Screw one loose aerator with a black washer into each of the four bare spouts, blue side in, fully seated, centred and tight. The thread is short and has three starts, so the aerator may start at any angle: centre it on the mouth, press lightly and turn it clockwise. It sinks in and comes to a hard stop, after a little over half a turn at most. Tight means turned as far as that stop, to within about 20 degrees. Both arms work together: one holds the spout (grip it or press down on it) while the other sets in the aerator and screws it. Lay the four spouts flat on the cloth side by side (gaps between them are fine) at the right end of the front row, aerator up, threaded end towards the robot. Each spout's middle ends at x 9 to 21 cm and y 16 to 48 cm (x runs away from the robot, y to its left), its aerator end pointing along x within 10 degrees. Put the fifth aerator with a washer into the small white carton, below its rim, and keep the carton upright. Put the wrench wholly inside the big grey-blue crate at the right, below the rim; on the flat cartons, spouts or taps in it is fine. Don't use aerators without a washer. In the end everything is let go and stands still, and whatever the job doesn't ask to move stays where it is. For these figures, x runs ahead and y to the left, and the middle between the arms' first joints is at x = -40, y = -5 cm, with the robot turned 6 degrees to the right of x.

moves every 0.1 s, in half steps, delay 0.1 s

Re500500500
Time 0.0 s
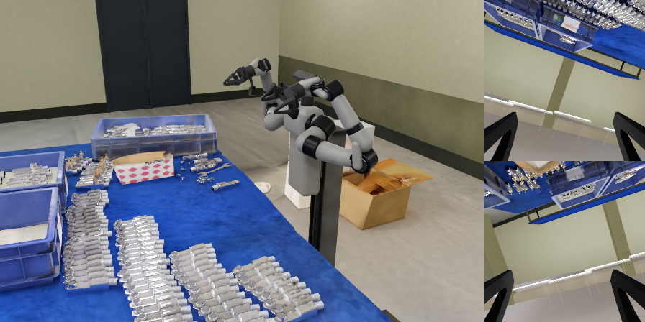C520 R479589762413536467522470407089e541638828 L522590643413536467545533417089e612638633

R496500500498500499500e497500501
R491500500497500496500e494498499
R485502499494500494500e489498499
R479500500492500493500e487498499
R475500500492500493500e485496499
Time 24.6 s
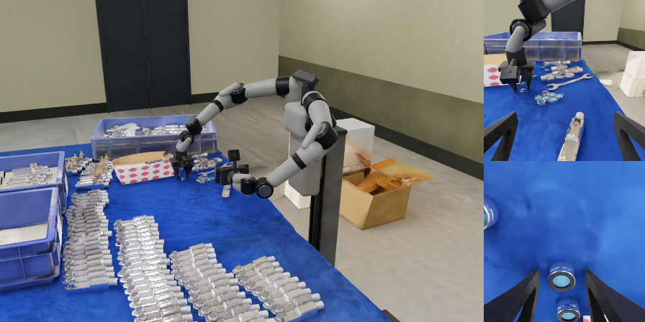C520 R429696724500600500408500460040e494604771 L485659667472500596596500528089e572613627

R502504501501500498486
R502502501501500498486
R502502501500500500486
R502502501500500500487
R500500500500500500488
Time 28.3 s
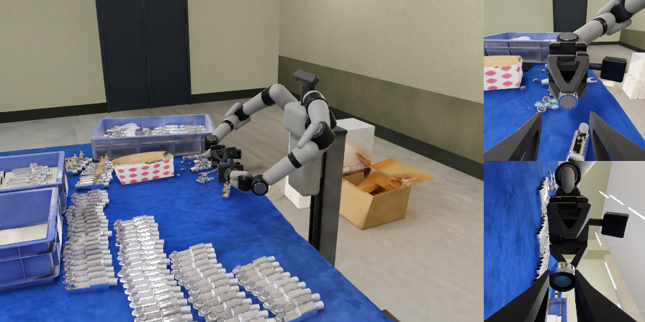C520 R479661683527501404500400499021e499633798 L481659674471500596596500529044e570613628

R498496499 L503500504
L503500504
hold
hold
hold
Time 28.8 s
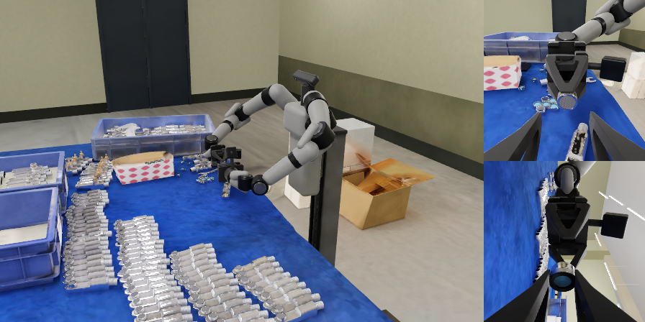C520 R479660683528501404500400499021e499633798 L481659675471500596596500529044e569613628

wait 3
L497502519
L491506536498502499500
L492502544
L489498540
L494500524
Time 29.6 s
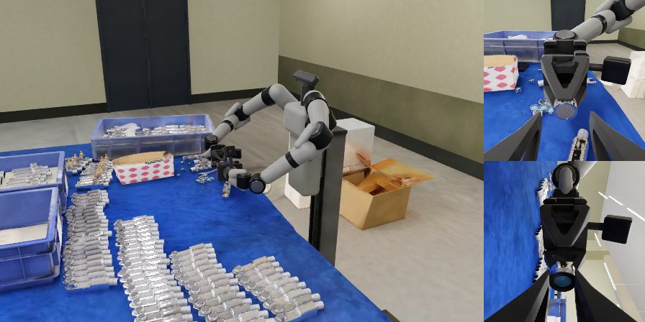C520 R479660683528501404500400499021e499633798 L480660681472501596596500528044e568613628

L498500512
L498500504500500500494
L498500504500500500494
L498500504500500500489
L498500504500500500489
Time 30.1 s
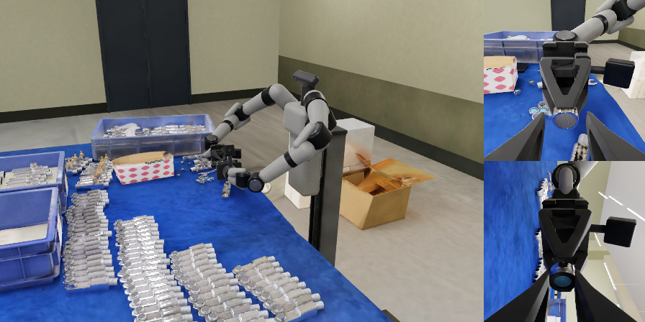C520 R479660683528501404500400499021e499633798 L480660683472501596596500528036e567613628

L501500503500500500489
L501500503500500500489
L500500500500500500489
L500500500500500500489
L500500500500500500494
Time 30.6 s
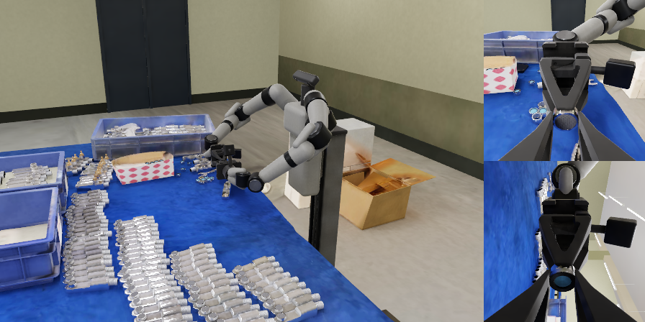C520 R479660683528501404500400499021e499633798 L479660683472501596596500528022e567613628

L500500500500500500494
L500500500500500500494
L500500500500500500505
hold
hold
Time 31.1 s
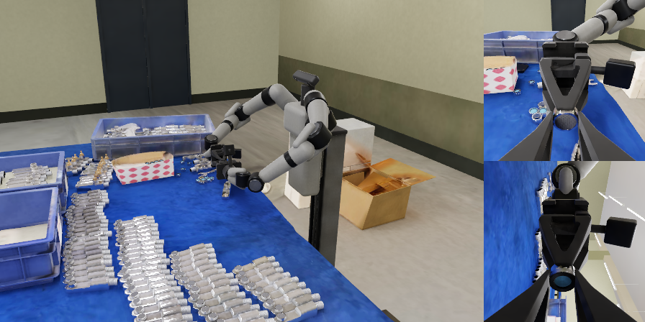C520 R479660683528501404500400499021e499633798 L479660683472501596596500528022e567613628

R500500500500500500522
R500500500500500500522
R500500500500502500515
hold
hold
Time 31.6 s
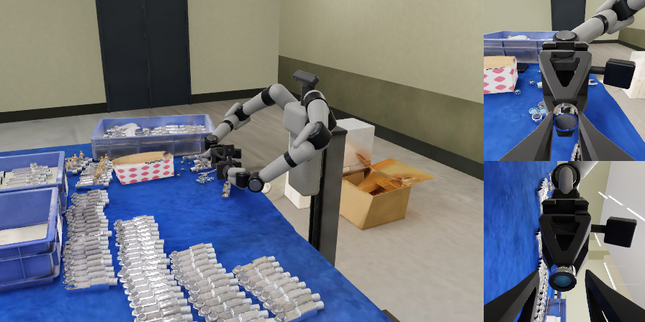C520 R479660683527501404500400499041e499633798 L479660683472501596596500528022e567613628

hold
hold
R496502520
R489502540
R487514557508508482500e526506544 L501504498492496493500
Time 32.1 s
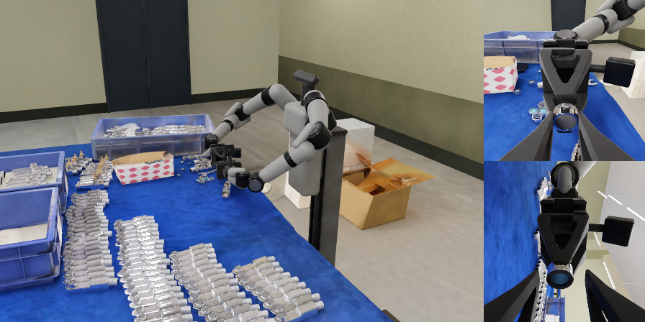C520 R478659685527501404500400499041e500633799 L479660683472501596596500528022e567612629

R494526565514514462500e534494555 L500506496484492487500
R506538556521518450500 L500506488473486478500
R505538544523522449500 L497508476464480471500
R511536534524522447500 L500508475456478464500
R506528531523524449500e531470535 L499508477454476463500
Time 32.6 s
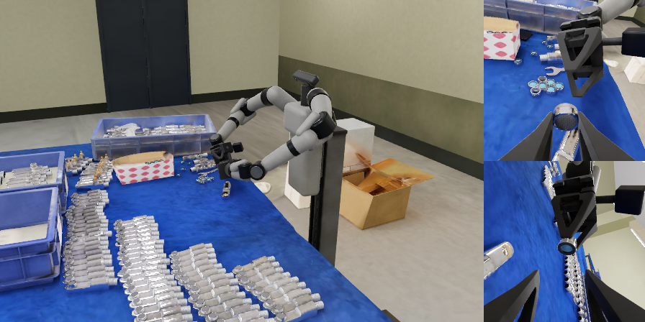C520 R478666697513507401462408489041e507629810 L480664683466527590591486539022e571602630

R506530531523524449500e532470533 L498506478453476465500
R511536534523524446500 L498506478454476463500
R511540534525524446500 L499506481455476462500
R509532533524522447500 L497506494457480462500
R509526530521522450500 L499510493455480462500
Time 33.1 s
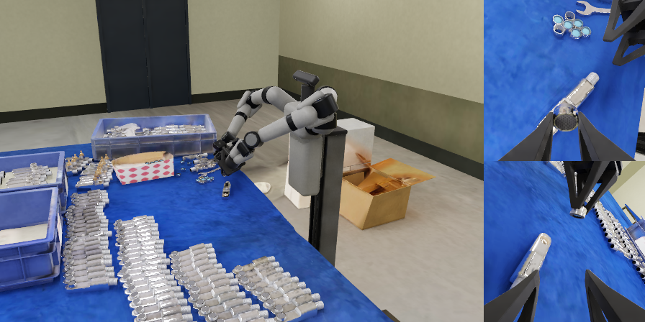C520 R480674705499525403421441486041e514620817 L481669677468573560572478566023e571587637

R510530531522522448500 L499512490456480460500
R511532529523522446500 L495510488457478462500
R509530530523522449500 L493510492459480466500
R510534515521520454500 L497522496463482468500
R511538501518518460500 L497528496466484470500
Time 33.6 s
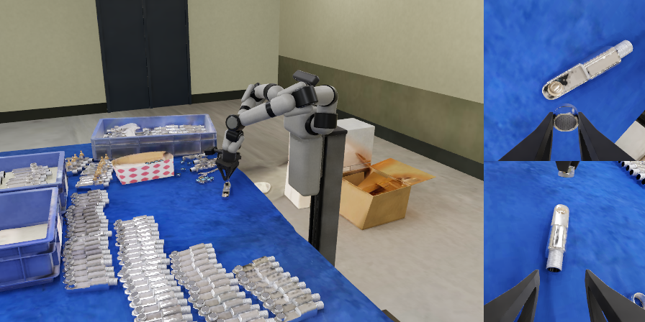C520 R482682712495545411401486498041e518612819 L483674673492597521550486585023e555583647

R510536478509508475500 L497540501483490481500
R509528459500500491500 L497552505495496493500
R501518473 L504538500
R498510495e491502491 L498512499
R494504503e497492494 L494498503
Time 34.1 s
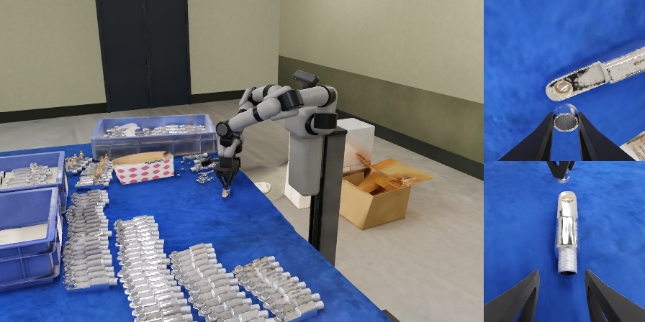C520 R484688707498550413400501503041e515617817 L484683673503600508544492589023e544587653

R496500500 L492496502
R496496495 L492496502
L492496502
L493496501
L496498500
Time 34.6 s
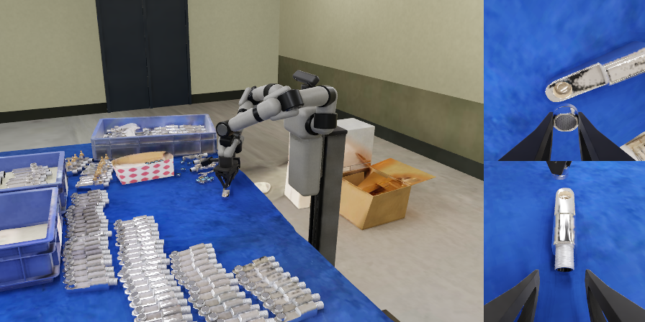C520 R484688707498551414400501503041e514616816 L483683673503600508544491590023e544587653

hold
hold
hold
R499510486 L496510503500500500490
R499518470500502500500 L495518502
R502520462 L496524503
